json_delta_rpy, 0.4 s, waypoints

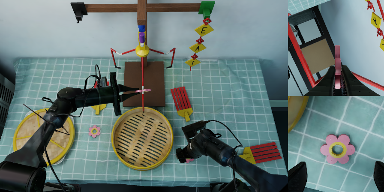R 147 -186 70, 0 -1 -100, 31 -95 1, 77. L 318 28 287, 23 -94 -24, 91 12 39, 6. Camera 0 -10 949, 41 1 -91, 0 -100 -1

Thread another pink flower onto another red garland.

{"right": {"position": {"x": 3.4, "y": 3.3, "z": -19.4}, "rotation": {"roll": 0.9, "pitch": -0.5, "yaw": 0.0}, "grip": 0.74}, "left": {"position": {"x": -0.4, "y": 0.0, "z": -0.1}, "rotation": {"roll": 0.0, "pitch": 0.1, "yaw": -0.1}, "grip": 0.00}}
